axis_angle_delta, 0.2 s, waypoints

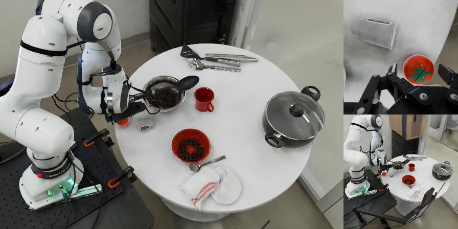R 321 162 26, -1 -1 -100, -100 10 1, 82. Camera 48 -615 1272, 32 45 -83, 82 -57 0

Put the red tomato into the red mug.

position: -0.1 0.3 0.1; rotation: 0.23 -0.56 -0.79 1.5
